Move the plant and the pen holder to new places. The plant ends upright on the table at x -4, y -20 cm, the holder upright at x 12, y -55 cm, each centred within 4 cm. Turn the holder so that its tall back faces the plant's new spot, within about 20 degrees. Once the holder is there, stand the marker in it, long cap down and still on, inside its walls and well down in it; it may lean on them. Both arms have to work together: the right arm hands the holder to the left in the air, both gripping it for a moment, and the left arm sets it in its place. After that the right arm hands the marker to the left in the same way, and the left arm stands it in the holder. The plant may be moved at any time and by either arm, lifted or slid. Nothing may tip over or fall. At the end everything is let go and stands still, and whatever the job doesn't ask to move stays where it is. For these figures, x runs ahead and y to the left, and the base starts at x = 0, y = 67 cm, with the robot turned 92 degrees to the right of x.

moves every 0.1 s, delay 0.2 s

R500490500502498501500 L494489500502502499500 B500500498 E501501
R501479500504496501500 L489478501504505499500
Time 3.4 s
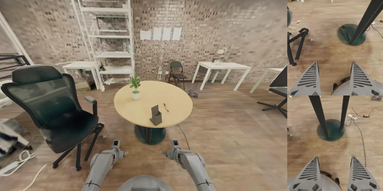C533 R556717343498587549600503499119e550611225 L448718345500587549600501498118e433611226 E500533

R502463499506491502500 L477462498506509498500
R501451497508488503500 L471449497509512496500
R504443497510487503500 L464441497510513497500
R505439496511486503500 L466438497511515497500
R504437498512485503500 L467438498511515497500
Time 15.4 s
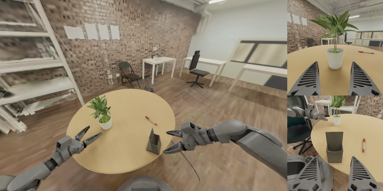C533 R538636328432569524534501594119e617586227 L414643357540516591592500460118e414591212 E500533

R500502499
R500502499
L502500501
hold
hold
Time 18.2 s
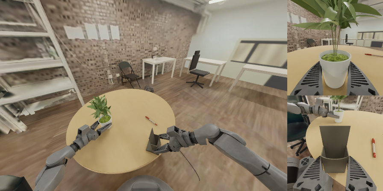C533 R525650333433570524534500594096e611592234 L425648380539515591592501460097e417598230 E500533

R501500500500500500460 L500500500500500500460
R501487501 L501490500
R501474501 L502480500
R502470497 L518478495
R505472495 L535482491
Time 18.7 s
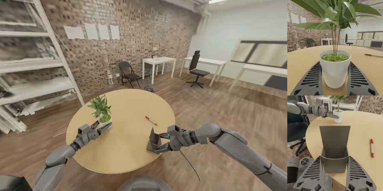C533 R525645334433570525535500594096e612592234 L426645381539516590592501460097e418598228 E500533

R502486494 L549492487
R499497495 L551498487
R498500496 L552499487
R498500496 L552498487
R498500496 L550497487
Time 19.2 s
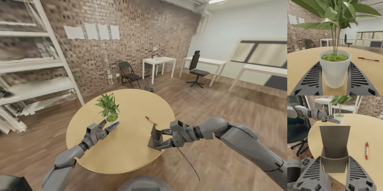C533 R527638334433570525535499594096e614590235 L448641376539516591592501460097e424599218 E500533

R498500496 L548497488
R499500497 L535498491
L523498494
L511497497
L505497498
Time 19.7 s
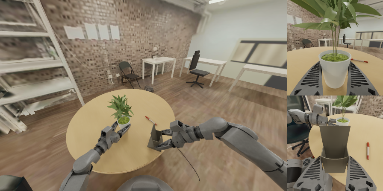C533 R527638332433570524534500594096e614590235 L468641372539516591592501460097e432600213 E500533

L500497499
L501497499
L501497500
L501498500
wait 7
L500506499
L499513498501501500490
L499516499
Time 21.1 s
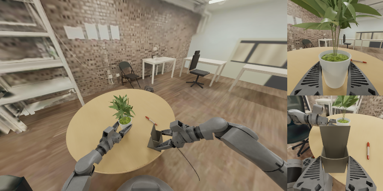C533 R527638332433570524534500594096e614590235 L469640371539515591592501460097e433601212 E500533

L500513500501500499490
L500509501
L501508501
L501503501
hold
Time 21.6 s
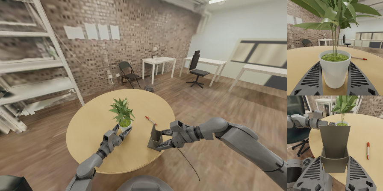C533 R527638332433570524534500594096e614590235 L469647370539514591592500460097e434601214 E500533

hold
hold
L500500501500501500522
L500500501500501500522
L499499501500500500521
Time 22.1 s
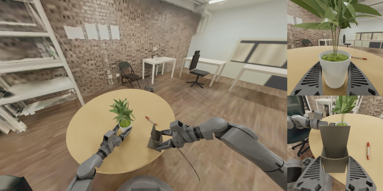C533 R527638332433570524534500594096e614590235 L469647370540514591591500460098e434601214 E500533

L499501500500499500505
L499502500
L499502499
hold
R496499505501495498490 L495499489
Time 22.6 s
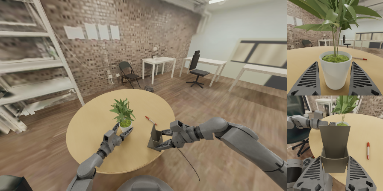C533 R527638332433570524534500594096e614590237 L469647371540513591592501460117e434601213 E500533

R493498510501489497490 L491498479
R491493524505480496490 L485495465
R489490534508473495490 L481494455
R490486544510469493490 L483493446500503501500
R488482548510468493490e483478591 L488491443500505503500
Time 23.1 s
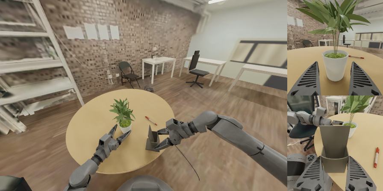C533 R521640334431573505507500600096e615586254 L463645359539513591592501460117e432596205 E500533

R498482542511467494490e489464582 L501488438501510507500
R513485535511466494490 L512485434503514510500
R538490517510469495490 L517483432504517511500
R558493507511472496490 L520483432504518512500
R566491495510472495490 L528481436504521514500
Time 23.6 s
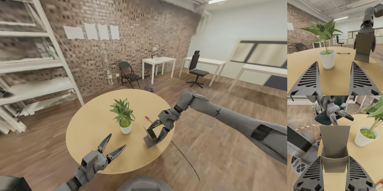C533 R523641341446580475449493586095e612571287 L464637329554515583582514444117e425581188 E500533

R563485489509471495490 L535478440504523516500
R550471496509471496490 L545474451506525518500
R537463500509471496490e499438524 L552472460506527518500
R520465506508478497490 L557470474506528519500
R508470510507485499490 L560472485506528519500
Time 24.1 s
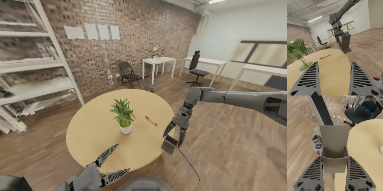C533 R553638330471587460413493548095e619548296 L484625302578527557545539420117e414567184 E500533

R505487502503492499490 L561473502506526517500
R501494502501497500490 L561473515507525516500e456529581
Re497484505 L556475530507521515500e457532613
Re497481505 L551478539508519515500
R498494507 L545479545508517514500
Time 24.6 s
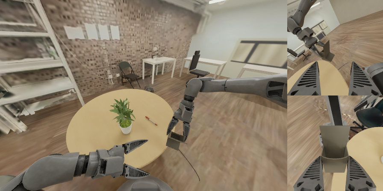C533 R555632330477589460407493537095e618536300 L516613302585547522494551414117e400571210 E500533

R498497504 L545477547508517513500e502501650
L535479544507513511500e508490626
Re496480505 L527481540507510509500e511482603
Re496480505 L513485531506505506500e507484562
R497492508 L501488521505500502500
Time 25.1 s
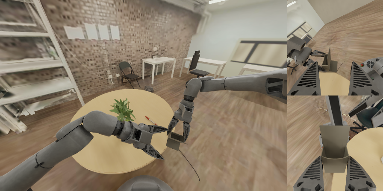C533 R556632330477589460407493537095e617532301 L536608314580559505466552422117e396578257 E500533

L499497504
R503502496
R502502497
hold
hold
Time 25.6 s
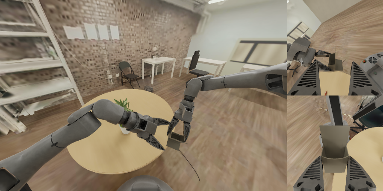C533 R555630332477589461407492536095e616529302 L536605319579560508465555424117e397574269 E500533

hold
hold
hold
L511507501500500500460
L521515502500500500460
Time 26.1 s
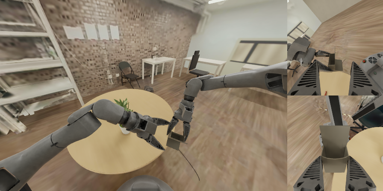C533 R555630332477589461407491536095e616528302 L536605319579560508465555424117e398575270 E500533

L523517506500500500460e513504519
L523516507500499500465e513503519
L518513509501499500474
L515510507502499500494
L509505505
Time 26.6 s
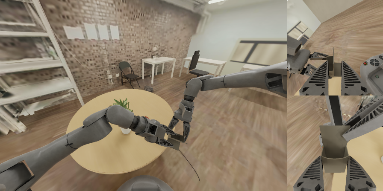C533 R555630332477589461407491536095e616528302 L547613319579561506465553423037e402577275 E500533

L503501503
L500500504
L499501503
L499501503
L499501502
hold
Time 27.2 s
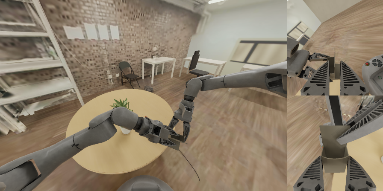C533 R555630332477589461407491536095e616528302 L549614320579560507466554424037e405579277 E500533

hold
L500500500500500500462
L500500500500500500462
L500500500500500500481
hold
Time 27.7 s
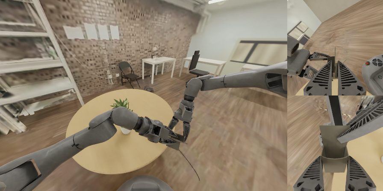C533 R555630332477589461407491536095e616528302 L549615320579560508466555424003e405579277 E500533

hold
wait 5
R500500499500500500526
R500500499500500500526
R500500500500500500525
R501500500500500500505
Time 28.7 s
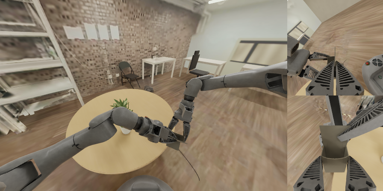C533 R555630332477589461407491536115e616528302 L549615320579561508466555424003e405579277 E500533

hold
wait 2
R503490504
R505480508
R510468516
R513459521501501499500e493474505
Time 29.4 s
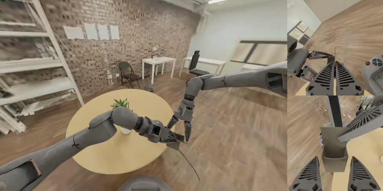C533 R555626333476589461407491537119e616527302 L549615320579561508466555424003e405579277 E500533

R520486531501513499500e498485501 Le498494504
R527513540501525499500 Le497493504
R529538536499532499500 L489500495499499500497
R530551531498535499500 L479500491498497499497
R522547530497535500500 L461504483498494499497
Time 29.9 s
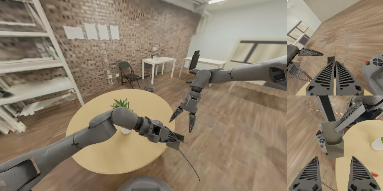C533 R566625348466589469422491562119e616525302 L547614320579560508466555424003e401575274 E500533

R516539531497535500500 L449506475497493499497
R500522533497535499500e507498492 L441512466495492500497
R488508535497535499500 L437514462495491500497
R471486539499534500500 L435518455493492500497e483460398
R462475538499533500500 L431516450492491499497e501485375
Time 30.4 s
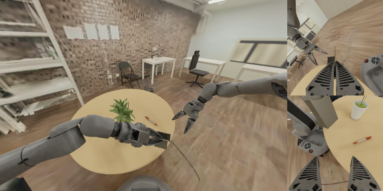C533 R568640365453588491473495596119e620530298 L523612317579558521480557420003e387560248 E500533

R455477535498533499500 L417515451492488498497e515490357
R452486532498534499500 L403518454491484499497e527481353
R451503524498533498500e487501514 L395521459491482500497e536471369
R453517518497532498500e482515520 L401520466491482499497e538468399
R459534506495530499500 L423513481492484497497
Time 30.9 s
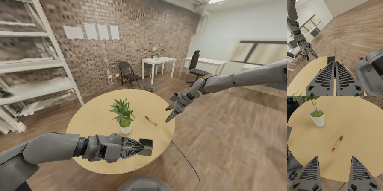C533 R544631386455587521535496594119e617523300 L491613304576557530494553416003e388552209 E500533

R462540503495527499500 L436502499495485495497
R471533499496518498500 L437501510497485496497
R480524497498511498500 L437501516497485496497
R490512498499505499500 L439500523497485496497
R495505498 L440500529498484496497
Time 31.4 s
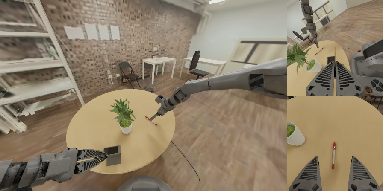C533 R527644390467588533571500571119e608531308 L453618303568558544519544412003e398544186 E500533

R498500500 L442500537498484497497
R498499500 L444500541497484497497e486502519
R498499499 L448498548498485496497e482503525
R498499499 L451500551498485497497
L456499557498485497497
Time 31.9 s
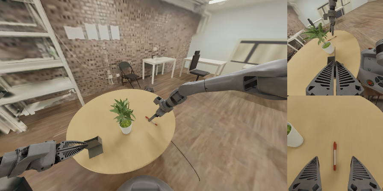C533 R527645390468589533571500570119e607532310 L423620319556559558545538419003e395545191 E500533

L461499560498486497497
L467498565498487497497
L471497567499488498497
L477496570499489498497
L481496573499489498497
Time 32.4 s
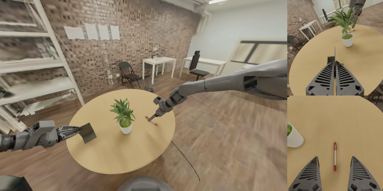C533 R526645390468589533571500570119e607532310 L402622347543560567565532431003e386547209 E500533

L484494575499489499497e490502558
L484492575500490499497e493499561
L484486578501490499497
L481484579501490500497
L479480576501490500497e503500560
